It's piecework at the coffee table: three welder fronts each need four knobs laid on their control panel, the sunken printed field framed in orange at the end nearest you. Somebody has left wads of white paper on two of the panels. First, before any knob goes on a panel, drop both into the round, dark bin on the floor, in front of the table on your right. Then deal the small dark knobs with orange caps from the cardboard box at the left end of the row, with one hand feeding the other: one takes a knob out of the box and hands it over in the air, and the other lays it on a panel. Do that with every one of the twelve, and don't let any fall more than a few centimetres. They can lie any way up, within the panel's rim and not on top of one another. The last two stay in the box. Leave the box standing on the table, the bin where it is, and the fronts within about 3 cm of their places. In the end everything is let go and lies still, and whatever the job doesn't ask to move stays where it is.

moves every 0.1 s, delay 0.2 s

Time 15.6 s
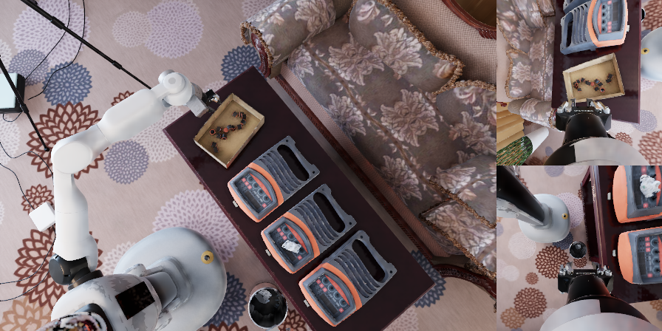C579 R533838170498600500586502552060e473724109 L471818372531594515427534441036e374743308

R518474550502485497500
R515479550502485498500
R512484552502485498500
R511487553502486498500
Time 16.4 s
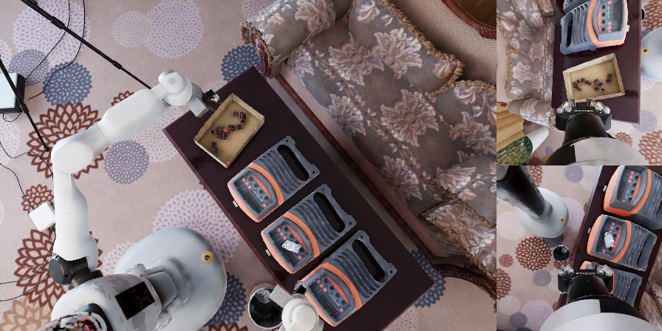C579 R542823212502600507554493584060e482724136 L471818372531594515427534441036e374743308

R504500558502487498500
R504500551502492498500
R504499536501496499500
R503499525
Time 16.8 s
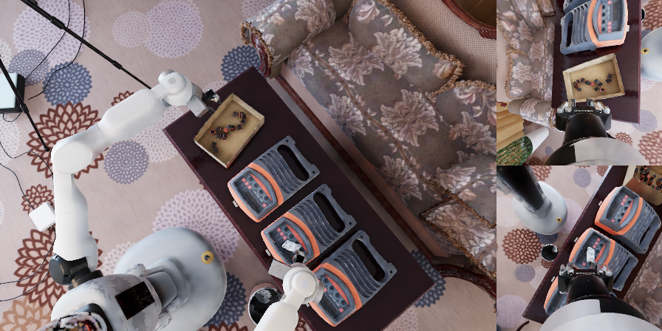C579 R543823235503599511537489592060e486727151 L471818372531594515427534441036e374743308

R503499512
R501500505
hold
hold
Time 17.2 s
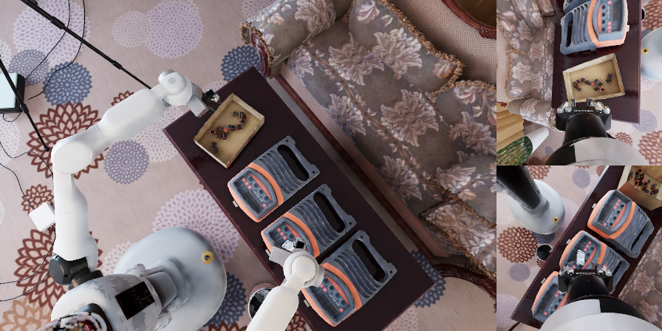C579 R544823242503599511536488593060e487729157 L471818372531594515427534441036e374743308

hold
R498509501 L500505497498496499500
R497517502 L501510493497493498500
R496529502 L502515489493484495500
R497535502 L502516488490477493500
R498533501 L502517487488472492500
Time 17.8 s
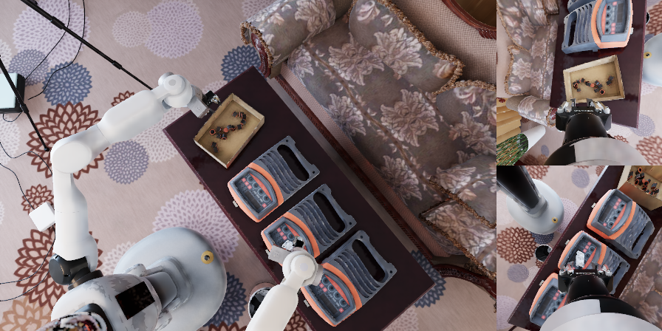C579 R543828244503599512536487592060e489730158 L472821370533593515437533430036e372744309

R499527501e512516500 L502518485487470491500
R501519500e511514497 L502520484487469491500
R498514502 L502521484486469491500
R499507502500499500460 L503520483486470491500e499482493
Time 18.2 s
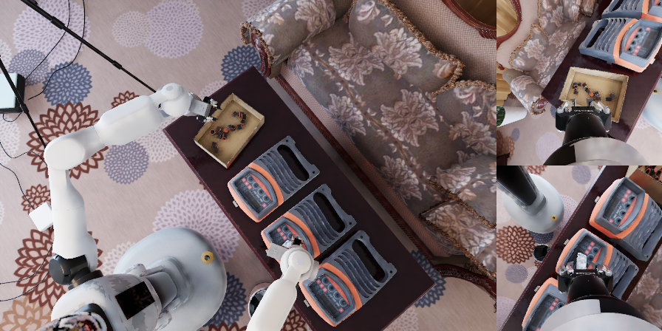C579 R543840244503599511536489592060e491734159 L474827366539591515479524405036e367747310

R500502501500500500460 L499520486487470493500e506470487
R497490499500500500460 L497518491490471494500
R495480497500500500469 L496520492490474495500
R492467492500500500475e495489481 L498519489493485497500e503495498
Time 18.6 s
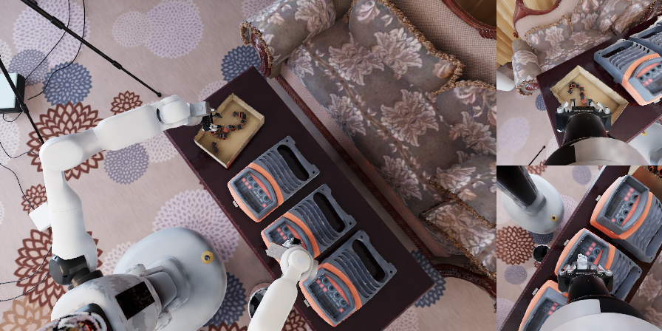C579 R542841244502599510536489593026e492735158 L477833360545588516524506403036e365744309

R490462486500500500475e493487475 L501516491497493499500e509489495
R489465475500499500475 L499509495
R489472464 L498504499
R491483450498499500490 Le510486492
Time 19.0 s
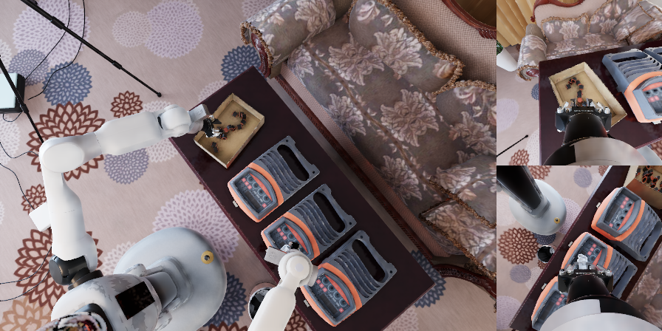C579 R539827238502599510536490593025e490731150 L477839357545588517538498407036e367741308

R491492441496498501490 Le513482490
R491498434496498502490 L498499501
R491500431496499501490 L498500501
R491502430496499501490 Le511488492
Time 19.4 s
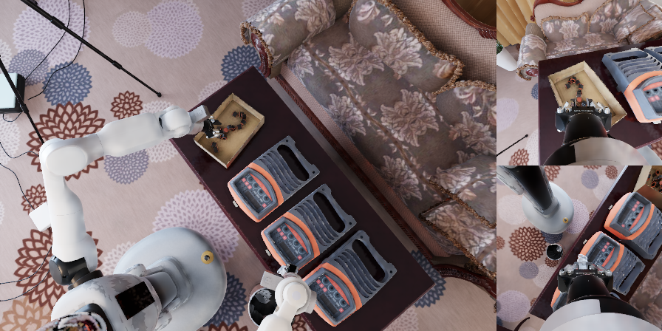C579 R536822216501600506534494594025e485727132 L477839357545588517538499407036e370737305

R490503432497498502490 Le514485490
R490510434497498502490
R491516437497499501490e479504459 L498501501
R490525445497499501490e480502469 Le510491493
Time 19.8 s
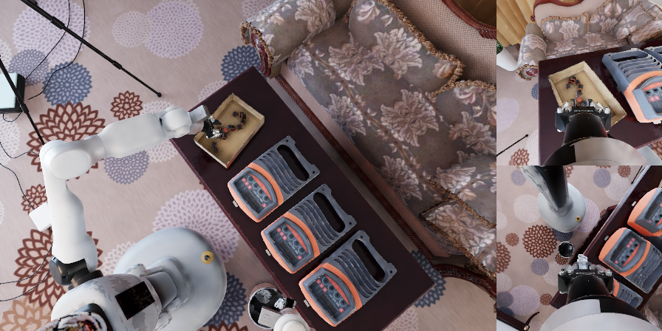C579 R533824188500600501532499595025e480729112 L477839357545588517538499407036e373733303

R491530450497500501490 Le512489491
R490537459
R491540466
R493533476e494506488
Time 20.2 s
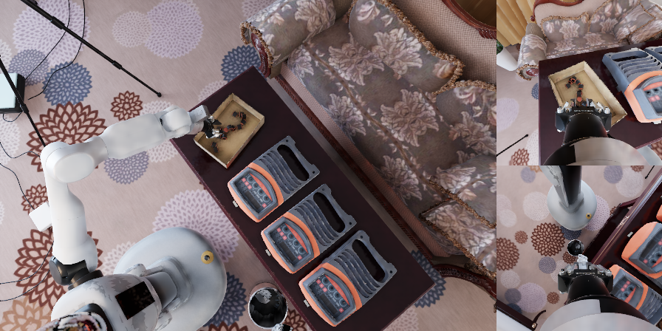C579 R530835168499600498531502595025e474733099 L477839357545588517538499407036e376731301

R494524484e495498496 Le511491492
R497510491 Le511491492
R498504497
hold
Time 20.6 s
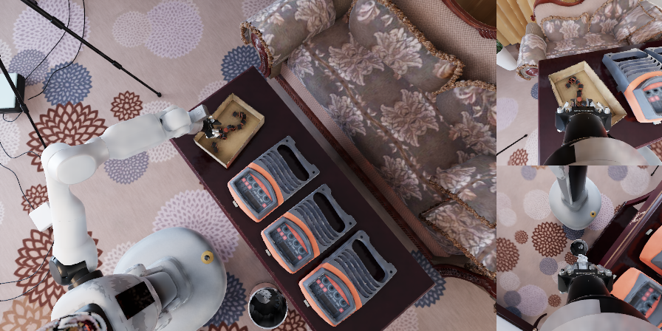C579 R528845161498600498531503595025e473736094 L477839357545588517538498407036e378729300

hold
hold
R500500500500499500540 L504506503
R499500500500499500540 L508512507500502500500
R500500499500500500535 L511519508500503500500
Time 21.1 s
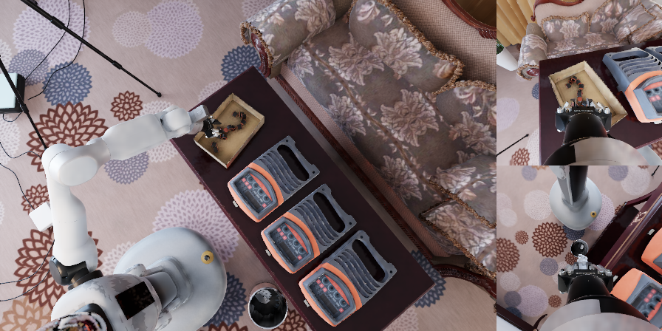C579 R528845161498600498531503595028e473736094 L477840358545588517538498407036e380730299

R500500499500500500517 L512521511501504500500
R503495506500501500480e500490510 L511519508e523512502
R507489513501501500477e502486517 L509516507e521509500
R514478526504503500482 L507511505
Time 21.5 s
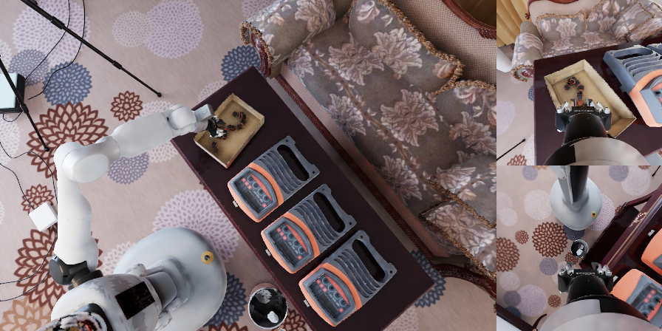C579 R528845162498600498531502595058e473735096 L481848360546588514534497406036e385735301

R518471537508506500495 L504510504
R521466544514510500500 L503504502500500500473
R520466547519514501500 L503501500500500500473
R518468550522516501500 L502499500500500500481
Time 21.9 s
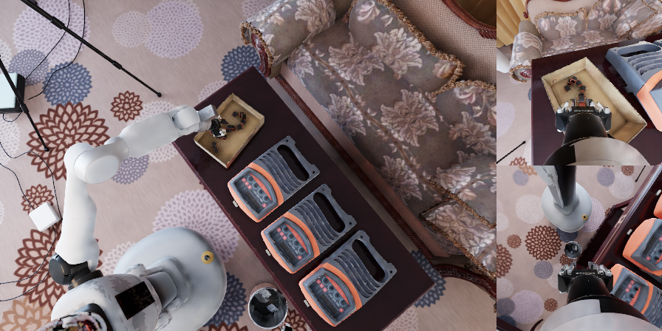C579 R534834176497599510539492592041e474731100 L483852361546588515534498406028e390737302

R515471552523517501500 L501500500500500500491
R508476553523516501500 L496491499500500500491e501491494
R504480554522515501500 L491482497500500500491e495484491
R494488556522515502500 L490473490
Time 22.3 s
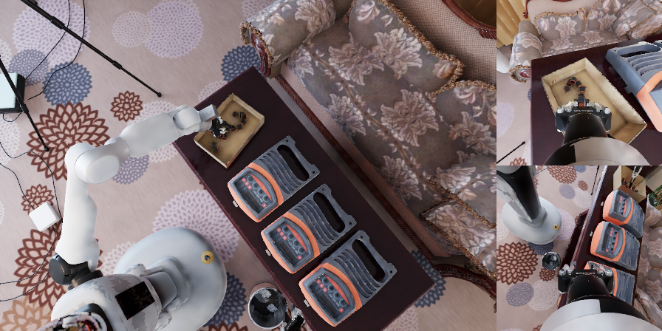C579 R541822198502591542560465572041e476735098 L483851361546588514534497406019e389735301

R488494557522515502500e508527484 L491472481500502501490
R479501556522514502500e511532484 L499473468500507501490
R473501558523514502500 L507476459501512501490
R468503556522514503500 L515480448501519501490
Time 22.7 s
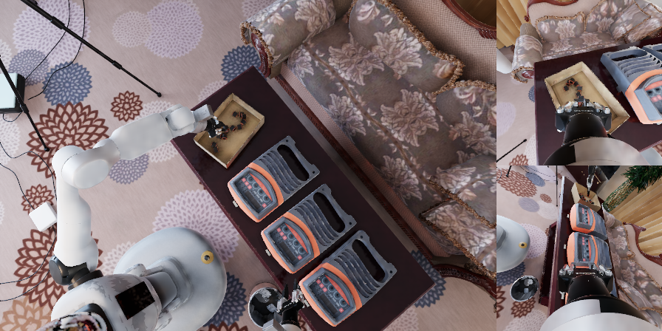C579 R540816221515572568574447541041e478742094 L480839354547587513531498405019e386727296

R466505554522514503500 L520481441501524501490
R464506553521514503500e528520520 L523482440502525501490
R461507553521513503500e536518536 L524483440502525501490
R459506554522513503500 L525484439502525501490
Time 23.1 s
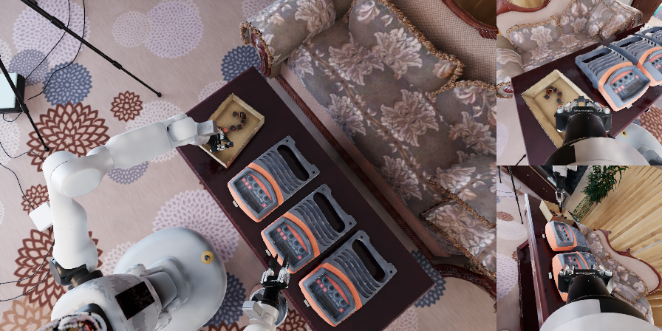C579 R531815243532547582580441502041e486750099 L487831332548588500501499400019e386721290

R458508552521513503500 L525483440502525501490
R456509553520512503500 L525483440502525501490
R456509554519511503500e536544601 L525483442502525501490e513501495
R461508550513507503500e523546586 L523484448502520501490e511503498
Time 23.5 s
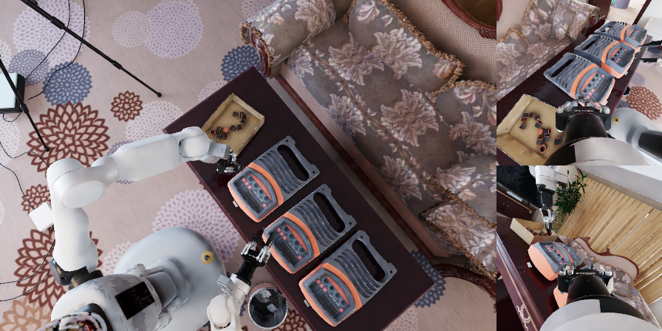C579 R519814263550519584578447466041e501757124 L497824307544589484466500406019e390717285

R468506544508505503500 L522485453501515500490
R479500532504503501500 L516490467501509500490
R484501524 L511494478501504500490
R495500511e501512510 L505498491e500502503
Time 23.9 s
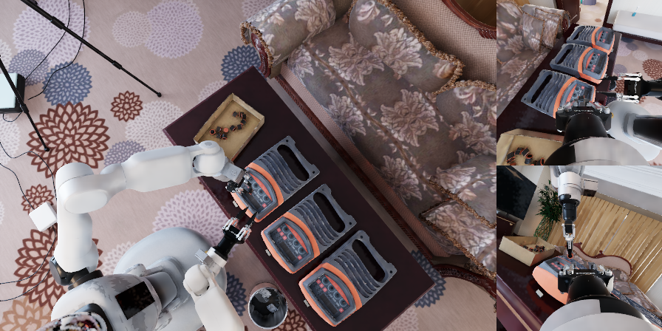C579 R506816280557510582576455453041e508769153 L505818287539589476445501416019e395717282

R498500504e502510501 L503499496e498503505
hold
L499502503
L499502503
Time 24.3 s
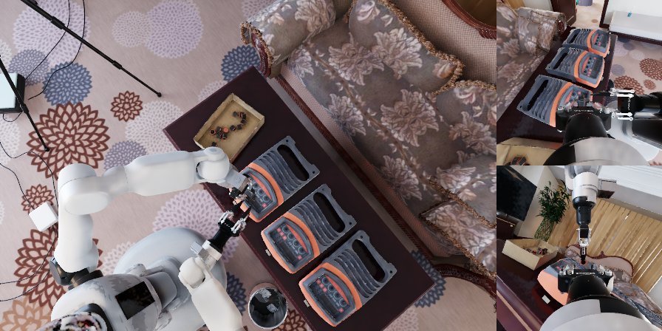C579 R504816283557510582576455453041e508772158 L506817285539589475445501417019e396717282

L500501502
L500501501
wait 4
R507501507
R514502515
R516502517
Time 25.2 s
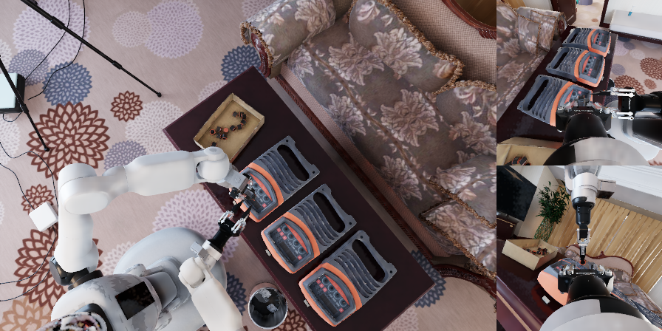C579 R505816284557510582576455453041e508772159 L506818285538589476445501417019e395717282

R514502515e501510503
R508501508501500500467e501509500
R503501502501500500467
R500501500500500500476
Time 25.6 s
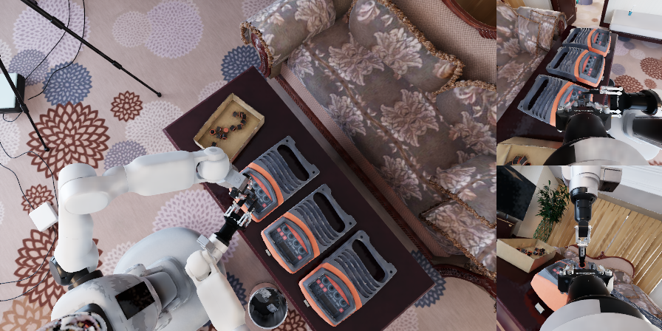C579 R510817289557509582575455452032e508774160 L506818285538589476445501417019e396717282

R500500500500500500487
R500500500500500500487
R500501500500500500487
L499501501500500500514
L499500501500500500513
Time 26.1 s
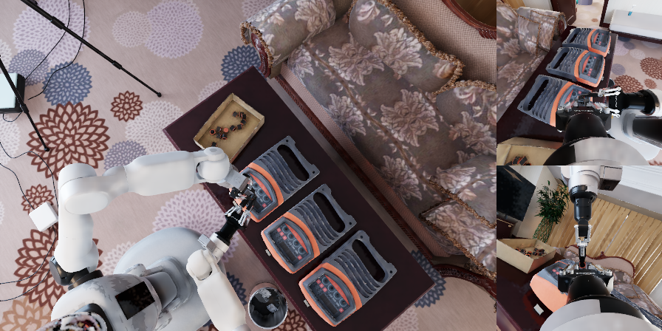C579 R510817289557509582576455452021e508775159 L506818285538589476445501417019e395717282

R505505496 L497496505500500500510
R509511491 L495492510e491502507
R521512475 L494497528502501501500e496508511
R531510461499502501490 L494505545505503502500
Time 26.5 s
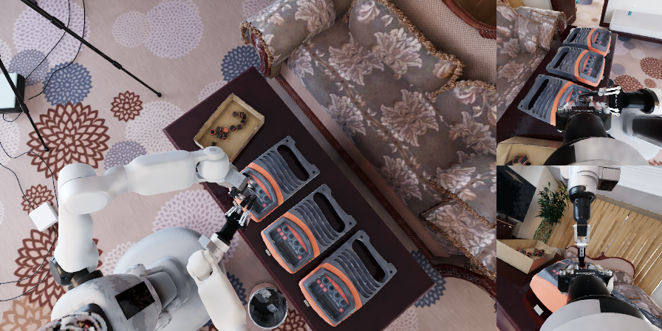C579 R511818289556508583576455453021e508775155 L505817286538589475444501417030e396718283

R536505452499505506490e502508439 L495512554511510507500
R536503448499507510490e498510434 L496514558517516511500
R537500446500510514490 L500512558521519512500e536520497
R536500447499510515490 L499512559521519512500e532523500
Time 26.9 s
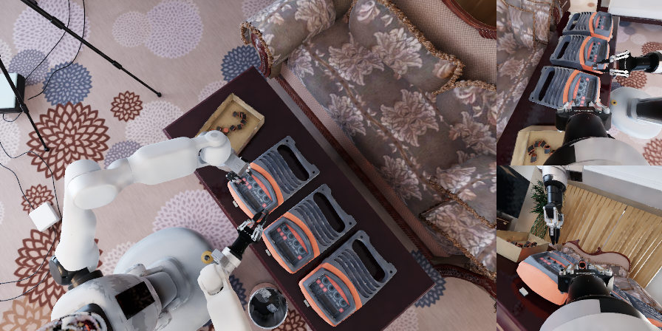C579 R526821270561514578576460448021e508776137 L501822307525596485432507427030e401723285

R536495448500510514490 L500512556520519511500
R538495447500511514490e482508444 L499512556521519512500
R537496448500511514490e480511448 L497513556521519512500
R538497448501511515490 L497513556521520513500e521523500
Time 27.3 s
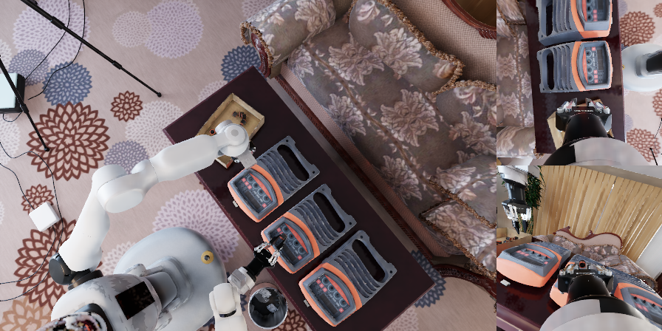C579 R542823248568529568574475437021e503777114 L499828331507599511413511453030e414732284

R539497447500511515490 L496514556521520513500e516524503
R542494446500512514490 L499515552520519512500
R541494447500512513490 L498515549516515510500
R541495447500511513490e483508476 L497514545512512508500
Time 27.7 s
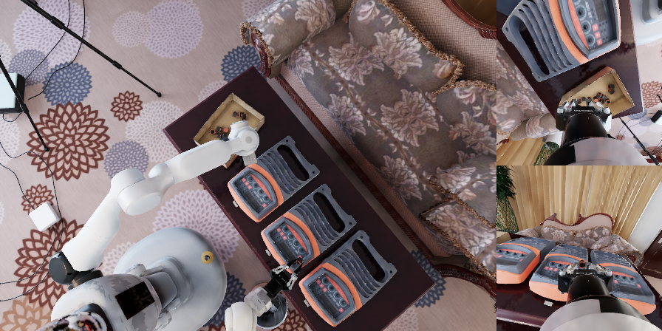C579 R557825226569546556567491426021e495779097 L497834355496591541402504482030e423741283

R542495447500510512490e484509479 L497510535507506504500e500521514
R543497446501510512490 L498508523502502501500e496519516
R540501449501507507490 L501505509
R539502452501504502490 L501500503
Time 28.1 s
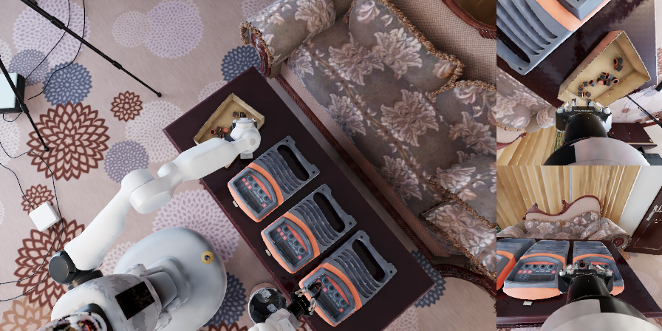C579 R572825204566560546557501418021e488781088 L496839370495586552400498494030e426748285

R531515462 L501498499
R526524471
R515531485
R510530492 Le495503507
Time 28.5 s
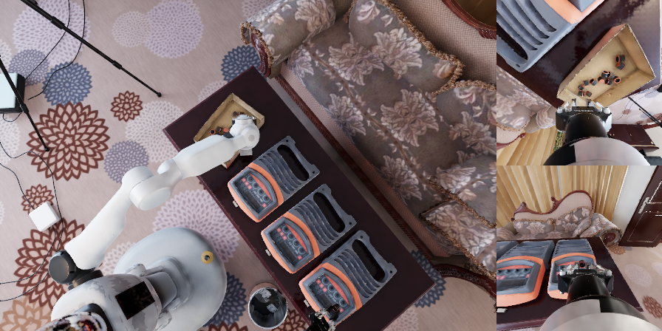C579 R585829189566560545555503416021e484782083 L495839371495586551400498493030e425750287

R504524499 Le494503508
R502519501 L501502498
R500509502 L500502499
R499505501
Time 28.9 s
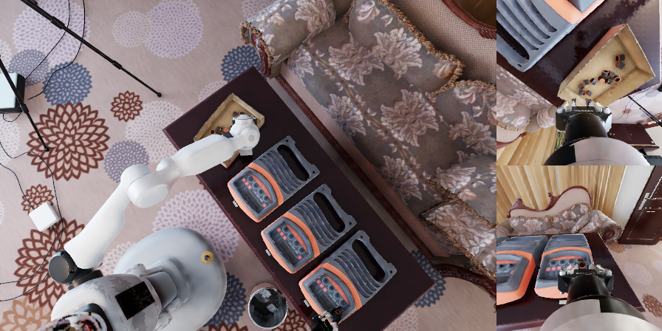C579 R588837187567560545554503416021e484783083 L496839370495586551400498494030e424751289

hold
hold
R499501501
R499501501
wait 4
R500500501500500500514 L499508501
R500500501500500500510 L499515502500502500500
